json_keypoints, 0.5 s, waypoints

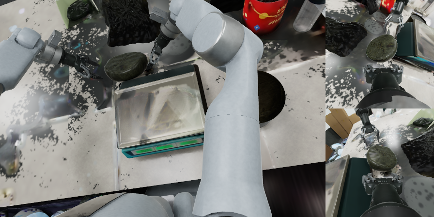R 621 -53 95, -6 66 -75, 92 -25 -30, 91. L 627 174 112, -9 -51 -86, -93 -26 26, 91. Camera 105 -226 867, 34 18 -92, -16 -96 -24
{"right": {"points": [628.0, -132.6, 184.7, 570.1, -38.8, 111.6, 672.0, -67.0, 78.7]}, "left": {"points": [638.0, 235.1, 214.3, 575.1, 160.0, 125.7, 678.2, 188.3, 97.4]}}

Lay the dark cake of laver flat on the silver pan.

{"right": {"points": [630.1, -127.2, 163.6, 572.2, -33.4, 90.7, 674.3, -60.4, 58.5]}, "left": {"points": [639.4, 232.6, 187.7, 575.8, 155.7, 101.1, 678.8, 182.4, 72.0]}}
